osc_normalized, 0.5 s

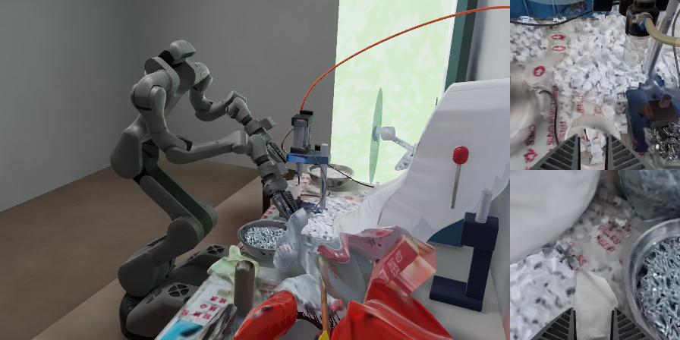R 551 -121 79, 61 -37 -70, -54 -84 -3, 32. L 406 216 181, 72 -9 -69, -11 -99 1, 23. Camera 989 -1727 877, -33 88 -34, 94 35 0

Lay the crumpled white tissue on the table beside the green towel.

[-0.208, -0.604, 0.250, -0.048, -0.053, 0.062, 0.56, -0.001, -0.002, 0.000, 0.000, 0.000, 0.000, 0.61]
